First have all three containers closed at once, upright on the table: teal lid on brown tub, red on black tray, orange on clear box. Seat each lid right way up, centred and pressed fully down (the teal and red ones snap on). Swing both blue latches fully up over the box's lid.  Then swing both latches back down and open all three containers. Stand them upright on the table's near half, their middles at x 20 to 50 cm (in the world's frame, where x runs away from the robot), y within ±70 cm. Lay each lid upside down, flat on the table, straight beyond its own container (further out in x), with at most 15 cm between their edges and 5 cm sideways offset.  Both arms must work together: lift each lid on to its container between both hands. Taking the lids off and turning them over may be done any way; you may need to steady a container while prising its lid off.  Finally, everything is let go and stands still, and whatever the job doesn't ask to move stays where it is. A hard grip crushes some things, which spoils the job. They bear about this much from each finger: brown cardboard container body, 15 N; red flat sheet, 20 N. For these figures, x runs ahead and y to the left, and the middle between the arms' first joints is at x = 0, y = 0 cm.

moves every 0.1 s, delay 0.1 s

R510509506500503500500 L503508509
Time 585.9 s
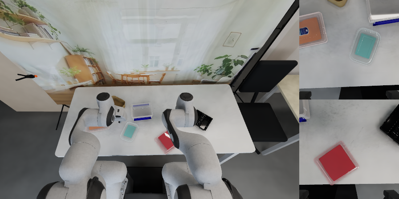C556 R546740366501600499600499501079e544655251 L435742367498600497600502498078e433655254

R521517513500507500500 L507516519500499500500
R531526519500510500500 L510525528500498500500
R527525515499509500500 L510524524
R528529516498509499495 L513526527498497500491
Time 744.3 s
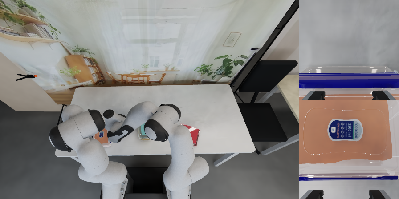C556 R420790371485599500487498599048e513671333 L384794367531595503487501599049e423653316

R487507502 L525498501503499492500
R488507502 L523498501503500492500
R490507502 L520497500503500493500
R491506502 L517497500503500494500
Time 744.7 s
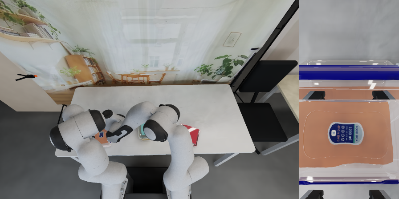C556 R418790370485599500487498599048e512672334 L387794367533594503486502599049e423654317

R492506503 L515497499504500495500
R493506503 L515497499504500495500
R493506502 L515497499503501495500
R493506502 L514497499503501495500
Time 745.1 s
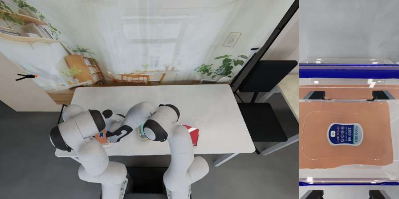C556 R418791370485599500487498599048e512672334 L387794367534594503486502599049e423654317

R493505502 L514497499503501495500
R493505502 L514497499503501495500
R493505502 L514497499503501495500
R493505502 L514497499503501495500
R493505502 L512496499504501496500
R493505501 L508497499503501497500
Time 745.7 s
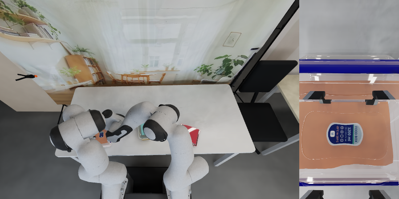C556 R418791371486599499487499599048e512673334 L389794367536593503486502599049e423653316

R494504501 L504497499
R496503500 L501498499
R498501500
hold
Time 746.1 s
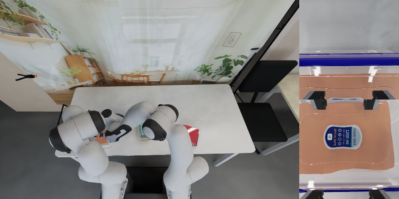C556 R416792371486599498488500599048e511674335 L391794367537593504487501599049e423653315

hold
hold
hold
hold
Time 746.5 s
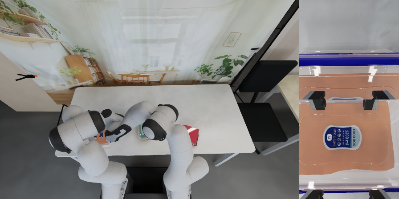C556 R416792371486599498488500599048e511674335 L391794367538592505487500599049e423653315

hold
hold
hold
hold
